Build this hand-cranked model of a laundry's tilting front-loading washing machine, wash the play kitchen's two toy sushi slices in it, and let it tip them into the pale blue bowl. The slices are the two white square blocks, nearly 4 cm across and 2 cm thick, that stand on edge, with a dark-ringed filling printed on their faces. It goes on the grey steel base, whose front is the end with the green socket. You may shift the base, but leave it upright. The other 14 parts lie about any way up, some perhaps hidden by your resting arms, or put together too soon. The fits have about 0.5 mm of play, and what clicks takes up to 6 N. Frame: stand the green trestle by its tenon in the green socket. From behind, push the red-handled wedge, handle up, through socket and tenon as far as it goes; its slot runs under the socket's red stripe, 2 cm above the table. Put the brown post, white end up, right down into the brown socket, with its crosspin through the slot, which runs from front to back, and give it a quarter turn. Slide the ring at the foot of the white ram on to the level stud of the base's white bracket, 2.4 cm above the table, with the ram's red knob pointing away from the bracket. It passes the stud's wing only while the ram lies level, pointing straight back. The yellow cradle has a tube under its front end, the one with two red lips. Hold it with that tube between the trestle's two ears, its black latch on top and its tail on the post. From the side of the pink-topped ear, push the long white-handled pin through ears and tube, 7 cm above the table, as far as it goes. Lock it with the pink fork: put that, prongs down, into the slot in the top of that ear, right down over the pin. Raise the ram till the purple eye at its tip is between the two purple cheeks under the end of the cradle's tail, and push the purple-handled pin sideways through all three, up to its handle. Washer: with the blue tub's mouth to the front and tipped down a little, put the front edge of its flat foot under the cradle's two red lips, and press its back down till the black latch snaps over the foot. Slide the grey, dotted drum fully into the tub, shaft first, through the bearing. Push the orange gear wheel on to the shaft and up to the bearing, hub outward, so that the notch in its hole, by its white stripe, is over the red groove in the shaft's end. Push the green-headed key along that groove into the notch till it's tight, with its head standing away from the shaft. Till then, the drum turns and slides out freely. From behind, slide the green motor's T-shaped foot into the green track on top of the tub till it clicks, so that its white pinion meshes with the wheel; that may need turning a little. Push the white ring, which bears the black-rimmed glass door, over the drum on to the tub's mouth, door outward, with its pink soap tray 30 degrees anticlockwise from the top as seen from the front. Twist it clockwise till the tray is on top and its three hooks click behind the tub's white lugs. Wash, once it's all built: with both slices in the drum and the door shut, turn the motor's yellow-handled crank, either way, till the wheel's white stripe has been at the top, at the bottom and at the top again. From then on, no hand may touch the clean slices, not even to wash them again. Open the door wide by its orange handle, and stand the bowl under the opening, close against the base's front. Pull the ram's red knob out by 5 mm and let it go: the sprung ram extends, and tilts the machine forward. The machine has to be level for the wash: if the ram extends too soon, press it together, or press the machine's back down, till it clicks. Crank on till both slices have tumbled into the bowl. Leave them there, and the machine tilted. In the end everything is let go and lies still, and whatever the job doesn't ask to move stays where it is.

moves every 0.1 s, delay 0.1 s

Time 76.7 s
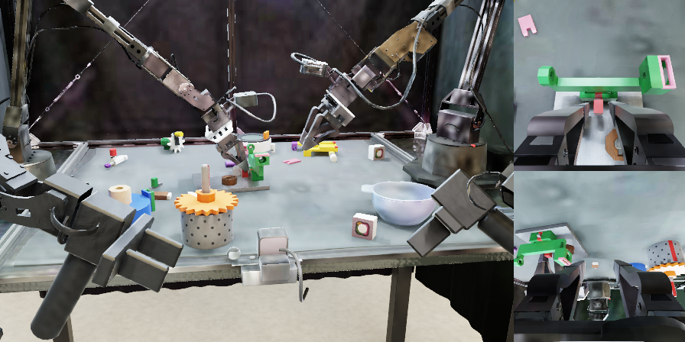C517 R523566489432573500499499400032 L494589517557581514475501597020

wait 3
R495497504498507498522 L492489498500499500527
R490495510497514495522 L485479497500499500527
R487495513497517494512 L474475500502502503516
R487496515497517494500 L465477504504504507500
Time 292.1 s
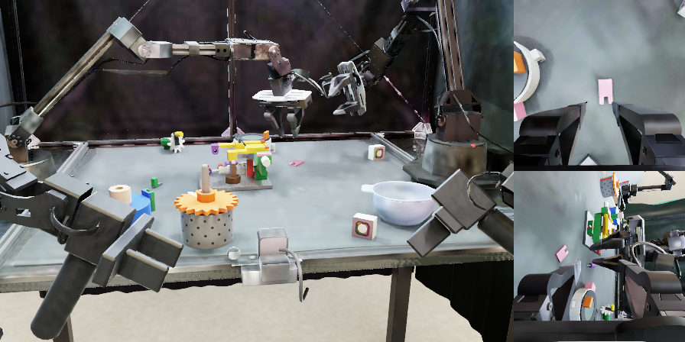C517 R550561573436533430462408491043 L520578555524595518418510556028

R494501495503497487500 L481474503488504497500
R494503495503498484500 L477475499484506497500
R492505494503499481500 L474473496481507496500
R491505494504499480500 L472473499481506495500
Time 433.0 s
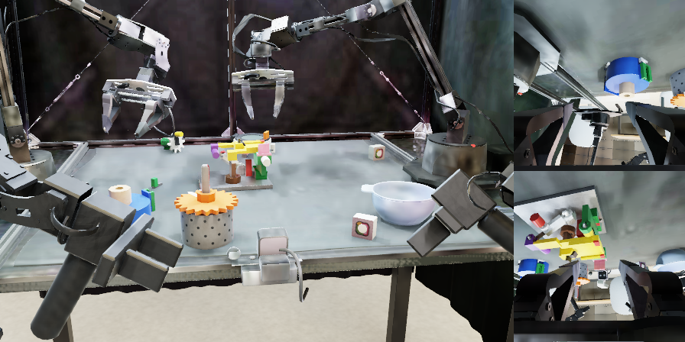C517 R504562538500570429600495495045 L432562486475571434404491527060

R500518509479507502500 L516506466497521496500
R497522506478506502500 L517506467497521496500
R493526502479505502500 L518508469496519497500
R490527501480505503500 L518510471496517498500
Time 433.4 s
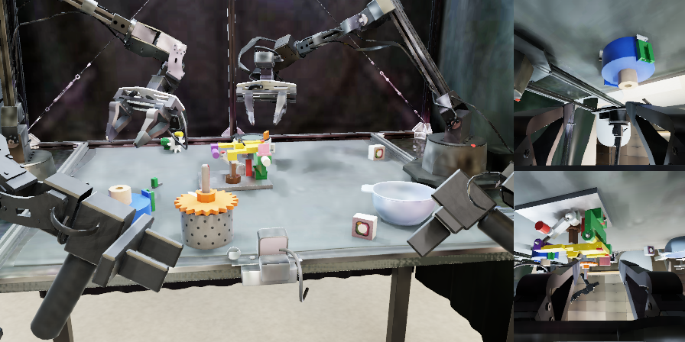C517 R503568542490549413599496487045 L437564473460569440415496553060

R489526497482504503500 L517512474497514500500
R489525496484503503500 L516513477497512500500
R491521493487503502500 L514513481497510500500
R494517491490502501500 L513513484497508500500
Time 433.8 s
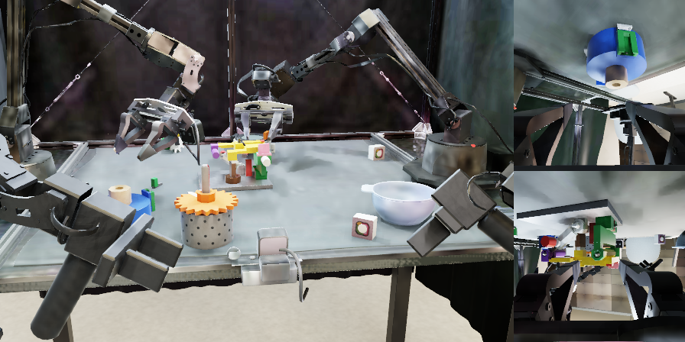C517 R500577541485531406598496483045 L441568465451567445424498565060

R497511492493501501500 L510509488498505500500
R498506490496501501500 L509507490498504500500
R499503488 L509507491498504500500
R499501488 L508506492498504500500
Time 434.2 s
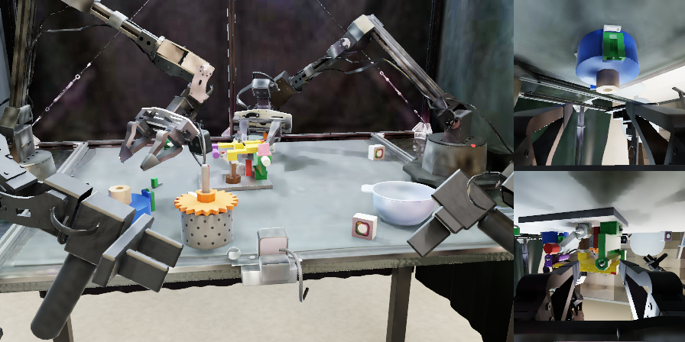C517 R499579540482527405598497481045 L442570463448566446427498569060

R499501487 L507505492498504500500
R499500487 L507506492499503500500
R499499489 L507504494
R499498490 L506503494499502500500
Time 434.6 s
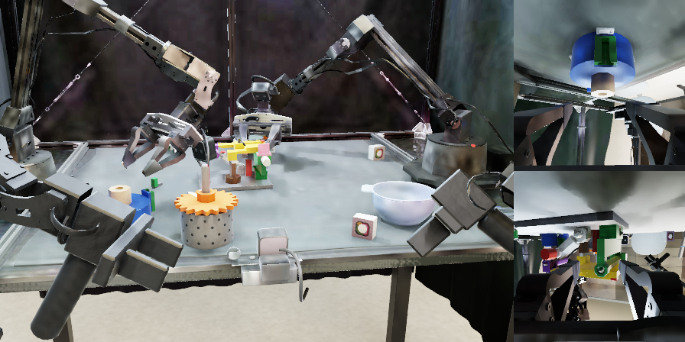C517 R499581537482526405598496481045 L444572461445565447430498571060

R499497490 L506503495
R499498491 L504502495
R500499492 L503501496
R500498495 L504501497
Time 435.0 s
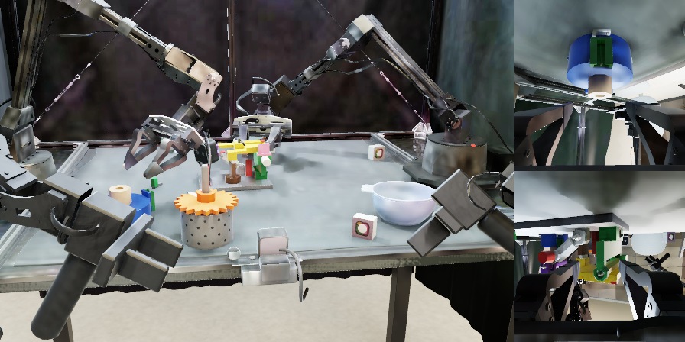C517 R499581536482526405598496481045 L444573460444564447430498572060

R499497495 L503500497
R499497495 L503500497
R500497495 L503500497
R499497495 L504501497
R499497495 L503500497
R500497495 L503501498
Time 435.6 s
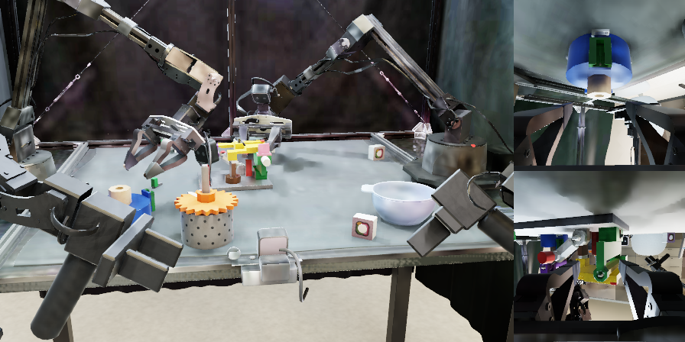C517 R499581536482526405598496481045 L444573460444564447430498572060

R499497495 L502500498
R500497495 L502500498
R500497495 L502500498
R499497495 L502500498
R499497495 L502500498
R500497495 L502500499
R500497495 L502501499
R499497495
R499497495 L502500499
R500497495 L502500499
R500497495 L502500499
R500497495 L502500499
R499497495 L501500499
R499497495 L501501499
R500497496
R500497496
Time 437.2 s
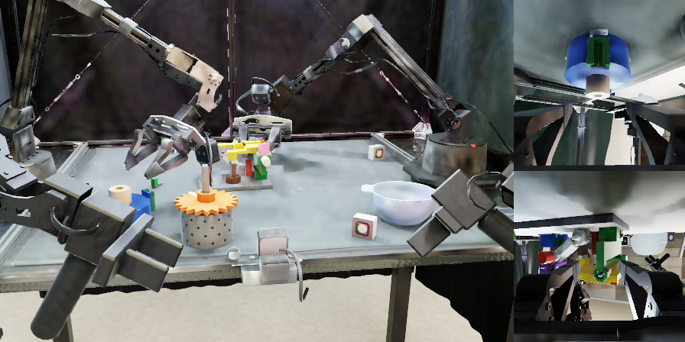C517 R499581536482526405598496481045 L445573460444564447431499572060

R500497496
R500497497
R500497497
R500498497
R500497497
R500497497
R500498497
R500498498
R500499498
hold
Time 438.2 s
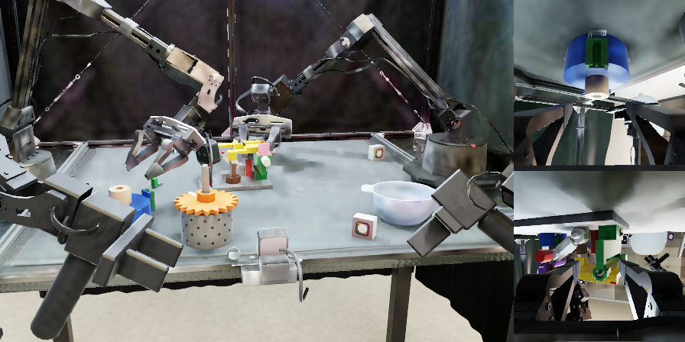C517 R499581535483526405598497481045 L445573459444564447431499572060

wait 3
R500501494 L497505498500501500500
R500501489 L492510496
R499503485 L489513494
R499505484 L487514493
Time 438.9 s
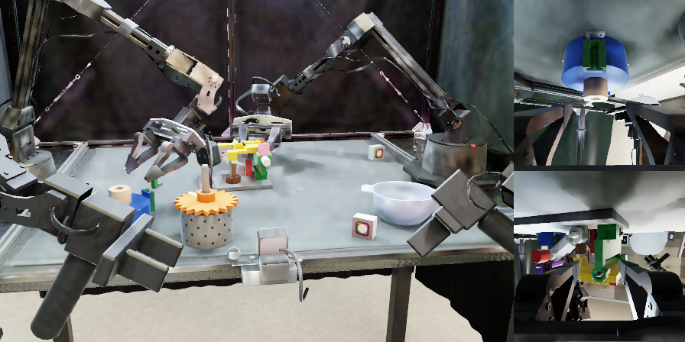C517 R499581533483526405598497481045 L445575459445565448431500573060

R499505484 L486513493
R499506485 L486513492
R499505485 L487511493
R500506486 L488510493
